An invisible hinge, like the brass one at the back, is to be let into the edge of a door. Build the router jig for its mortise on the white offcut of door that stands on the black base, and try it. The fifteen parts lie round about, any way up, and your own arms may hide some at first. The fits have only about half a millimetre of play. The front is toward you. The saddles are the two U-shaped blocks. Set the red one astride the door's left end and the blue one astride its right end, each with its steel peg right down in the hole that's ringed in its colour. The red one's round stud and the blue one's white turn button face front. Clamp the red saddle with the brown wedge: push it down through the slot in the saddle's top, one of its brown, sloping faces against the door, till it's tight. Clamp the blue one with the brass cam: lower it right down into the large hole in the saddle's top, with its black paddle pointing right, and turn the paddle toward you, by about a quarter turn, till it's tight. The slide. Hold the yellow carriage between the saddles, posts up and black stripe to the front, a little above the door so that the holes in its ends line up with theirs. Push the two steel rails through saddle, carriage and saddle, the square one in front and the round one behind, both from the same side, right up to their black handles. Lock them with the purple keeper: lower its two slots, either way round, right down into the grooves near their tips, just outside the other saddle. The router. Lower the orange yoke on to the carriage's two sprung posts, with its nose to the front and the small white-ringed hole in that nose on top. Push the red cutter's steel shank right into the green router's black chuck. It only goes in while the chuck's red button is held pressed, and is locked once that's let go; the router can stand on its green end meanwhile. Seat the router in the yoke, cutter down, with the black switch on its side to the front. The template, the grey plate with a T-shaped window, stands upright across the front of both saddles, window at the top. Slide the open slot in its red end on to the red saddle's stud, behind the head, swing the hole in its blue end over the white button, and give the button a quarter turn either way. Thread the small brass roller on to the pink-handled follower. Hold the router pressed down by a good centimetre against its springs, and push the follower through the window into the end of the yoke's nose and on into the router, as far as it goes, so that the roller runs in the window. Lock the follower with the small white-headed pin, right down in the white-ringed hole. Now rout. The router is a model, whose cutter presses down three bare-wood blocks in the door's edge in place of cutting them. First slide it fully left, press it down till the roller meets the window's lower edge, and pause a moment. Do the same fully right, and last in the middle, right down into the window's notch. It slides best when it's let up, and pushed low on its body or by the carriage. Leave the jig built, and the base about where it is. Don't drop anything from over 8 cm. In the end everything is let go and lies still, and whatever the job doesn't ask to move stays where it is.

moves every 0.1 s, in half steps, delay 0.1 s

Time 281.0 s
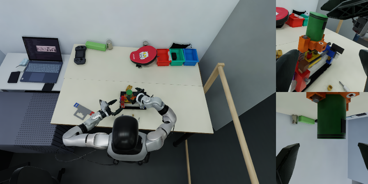C562 R494726369440548564428502431081e556721324 L477735353582501558556475421081e413718293

R494476492 L446524508502520540500
R500496498 L444526508502518540500
R504508500 L444526508502518542500
R504508500 L444526508504518544500
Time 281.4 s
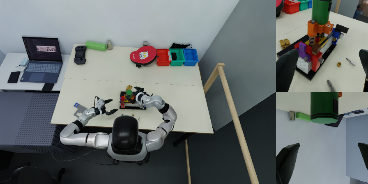C562 R493721368439548563429502430081e556717326 L470739354586517548551486415081e413711294

R504508500 L442528509502518544500
R504506502 L438530507502518544500
R502506500 L436528509502518544500
R502504500 L436528509504518544500
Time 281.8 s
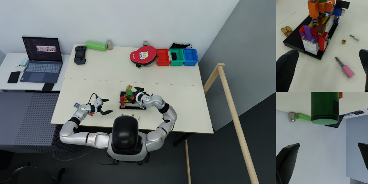C562 R493721368439549563429502430081e556717326 L461744354584541535538500408081e413709296

L436528509504518544500
L436530507502518546500
L436530507502516546500
L436530507502516544500
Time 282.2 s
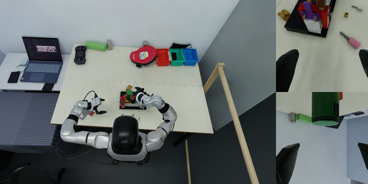C562 R493721368440549563429501430081e556717326 L452749354575561525524511403081e413709298

L434528505502516544500
L434526507502518544500
L434526507502518544500
L436526507502518544500
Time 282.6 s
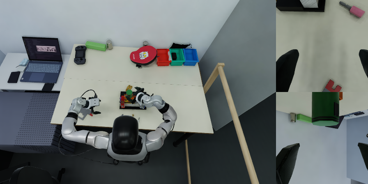C562 R493721368440549563429501430081e556717326 L442754354560578517508516402081e414710301

L434526505502518546500
L434526505504518544500
L436524505504518544500
L436524505502520544500
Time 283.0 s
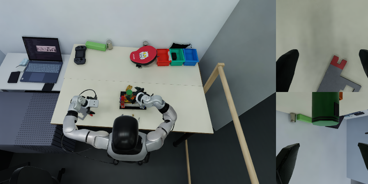C562 R493721368440549563429501430081e556717326 L433759355540591512491517402081e415711304

L436522507502520544500
L436522505502520544500
L434522505504518544500
L438522507504518544500
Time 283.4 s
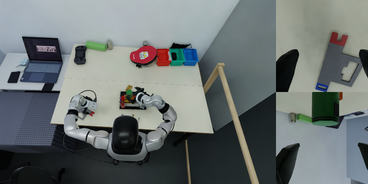C562 R493721368440549563429501430081e556717326 L423763355517598509474514405081e416712306

L456512506503512530500
L460510506503510526500
L462510506503510524500
L458510506503510526500
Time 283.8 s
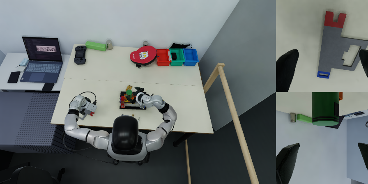C562 R493721368440549563429501430081e556717326 L417766355501600510463509407081e416712306

L472504505503506518500
L476502505503504516500
L478502505503504514500
L476504505503504516500
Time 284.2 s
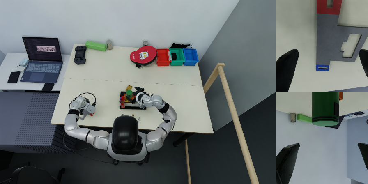C562 R493721368440549563429501430081e556717326 L411768355489599511457505410081e416713307

L476504505503506514500
L478504505503506514500
L476504503501504514500
L482502503500502510500
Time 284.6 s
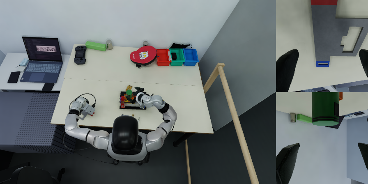C562 R493721368440549563429501430081e556717326 L408770356482598512452502412081e416713307

L486500503500500506500
L492498504
L492496504
L492496504
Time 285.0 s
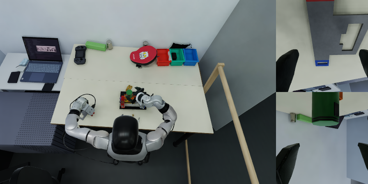C562 R493721368440549563429501430081e556717326 L408770356479597512451500413081e416713307

L492496502
L494496502
L498496502
hold
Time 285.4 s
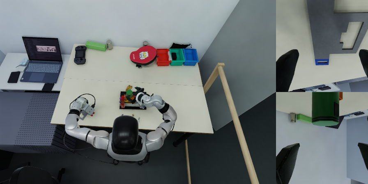C562 R493721368440549563429501430081e556717326 L407770356479597512451500413081e416713307

hold
hold
L496516502502498500484
L494530502500498500484
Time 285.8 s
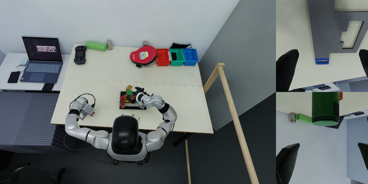C562 R493721368440549563429501430081e556717326 L407770356479597513451501413078e416713307

L492538502500498502491
L492534500
L494528498
L496518498
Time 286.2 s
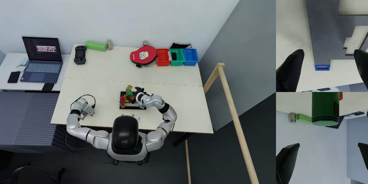C562 R493721368440549563429501430081e556717326 L406775357478597513452501412066e417716308

L498516498
L498518498
L498522498
L496520498
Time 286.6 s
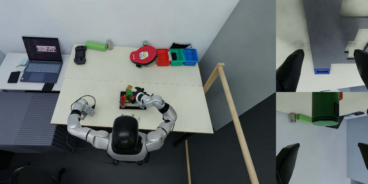C562 R493721368440549563429501430081e556717326 L405778357478597513452501412066e417717309

L498516498
L500510498
L502508498
L502506498
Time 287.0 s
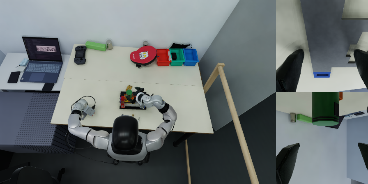C562 R493721368440549563429501430081e556717326 L405780357477597513453501412066e418718310

L502504498
L502504498
L504504498
L502504498
L502504498
L502504498
L502504498498500498460
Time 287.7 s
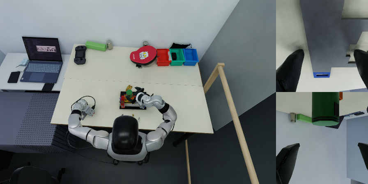C562 R493721368440549563429501430081e556717326 L405780357477597513452501412066e418718310

L502504498498500498460
L504504500500500498460
L504502500500502498460
L504502500500502500460
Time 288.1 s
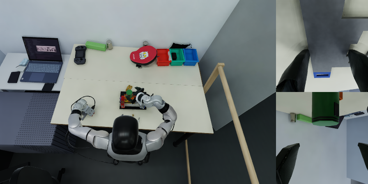C562 R493721368440549563429501430081e556717326 L404780357477597512453500412050e418718310

L502504498500500500460
L502502500
L502502500
L502504498
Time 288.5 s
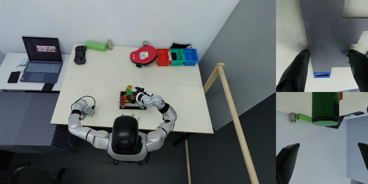C562 R493721368440549563429501430081e556717326 L404780357477597512453500412050e418718310

L502504498
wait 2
L502502498
L502502498
R496496490486498509463 L506486500500498494490
R489492480473496517463 L508470500500496490490
R485486473463494526477 L518462503501490474490
R485482471461496528495 L525458511502484464490
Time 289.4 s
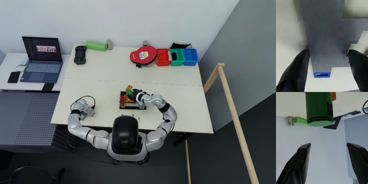C562 R493721366437551559429495429049e556716326 L405779356479597511453500412050e418718310

R485480469461496528500 L531458511502478456490
R485478467461496528500 L534456508502476456490
R485478467459494528500 L540454506502476454490
R485478469459496528500 L544450508502476454490
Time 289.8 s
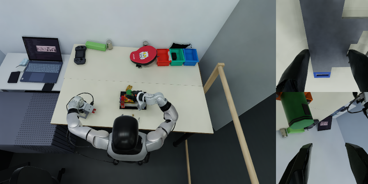C562 R490717361427552545434465433045e557715325 L411773357503600509466509407050e418716311

R485478469459496528500 L544446508502476456490
R487478469459498530500 L546446506500476456490
R487478471459498530500 L546444504498474456490
R489480472459500528500 L548444502498474456490
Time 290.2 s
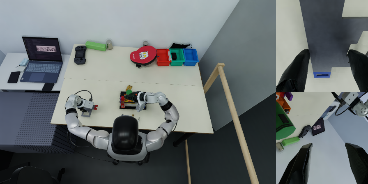C562 R488713356418548532443441443045e558714324 L418766357526596509482513402050e418715310

R489480472459500528500 L550444502496472456490
R491482472457500528500 L552446502496472456490
R489486470457498530500 L552446502496474456490
R489488472459500530500 L552446502494474456490
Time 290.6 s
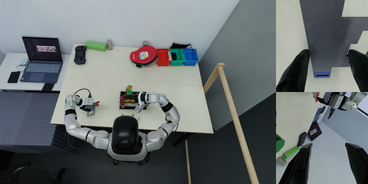C562 R487709352411540523454421460045e560716323 L426758356547588511502511401050e416714308

R491488474459500530500 L552448502494474456490e493474482
R491486474461502530500 L552450500494474456490e493472480
R493490476461502530500 L552458496490474456490
R491494476461502530500 L556464494488474456490
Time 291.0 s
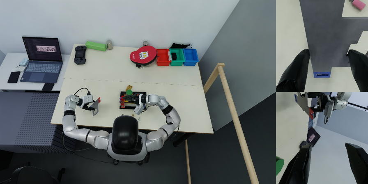C562 R485708349406530516468407481045e561720320 L434751356565575516519504402050e415711304

R493496478461504528500 L552462496490474456490
R493498480461504528500 L550462498490474456490
R493504480461504530500 L552460502492474456490
R493508482461504530500 L550462502492474458490
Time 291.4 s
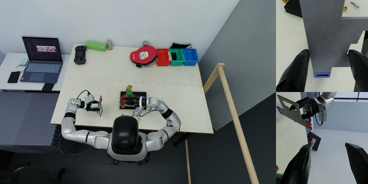C562 R485709346403518514483402504045e563725316 L443748354578559522534489407050e414709300

R493512480461504530500 L548466500490476458490
R493514482461504528500 L548468500490476458490
R493520482461504528500 L546472500490476458490
R493524482461504528500 L546476500492474458490
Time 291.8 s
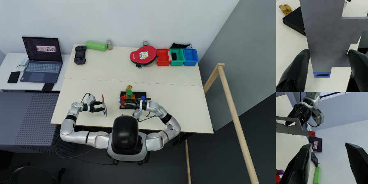C562 R484712344401505516500404527045e563731311 L451745353585542530544472414050e413708297

R493528482459504528500 L544478500492476458490
R493530482461504526500 L542482500492476458490
R495534484461504526500 L540488500490476458490
R495538484461504526500 L538492498490476458490
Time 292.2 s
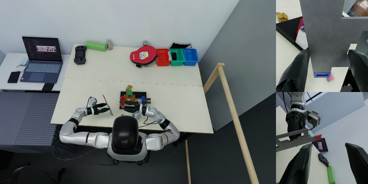C562 R484717343402494521516414548045e562738304 L458744352588525541548456424050e413708295

R495540484459504526500 L536496496490476458490
R493542484461504526500 L536500496490476458490
R495544482461506526500e478534447 L534502496490476458490
R495546482461506526500 L532504497490476458490
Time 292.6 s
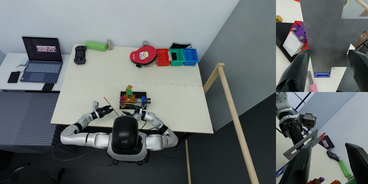C562 R484724342405487528528428563045e560743297 L463746351586509551546440434050e413713294

R495542484463506524500 L526504495492478462490e507560476
R493536484469502519500 L520504495495482468490e509556474
R493528484475502517500 L516498497499486476490
R493516484483500515500 L512490501503494486490
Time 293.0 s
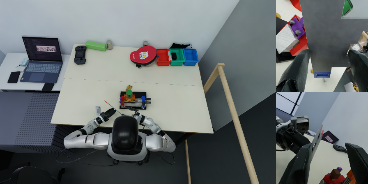C562 R484734342409482537541449576045e557747289 L468750350576494564538424448050e414724290

R493510484485500513500 L510492498501496488490
R493510484487498513500 L510496496499496488490
R495512486485498513500 L510498496499494486490e511528479
R495510486485500513500 L510498494499494486490e513530477
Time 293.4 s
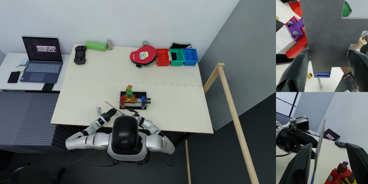C562 R484737341410481540545457579045e555748286 L470750350572488568534420450050e416728288

R493510484483500513500 L510496496501496488490
R493510484485500515500 L508496498501496488490
R493504486489498513500 L508496498502498492490
R493498486492498508500 L504494496
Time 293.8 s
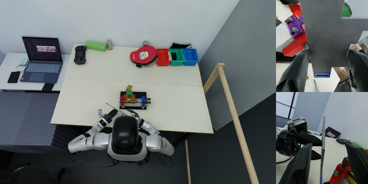C562 R485740341412481544548465581045e554749284 L471751350568484571530417453050e418733286

R493494486496496506500 L504494496
R493494486496496506500 L504494494
R493494486496496506500 L504494496
R493494486496496506500 L504494496
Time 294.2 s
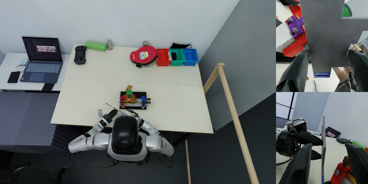C562 R485740341412480544548466581045e554749283 L471751350568483572529417453050e418733285

R493492488498498506500 L504494496
R496494492 L504494496
R498496496
hold
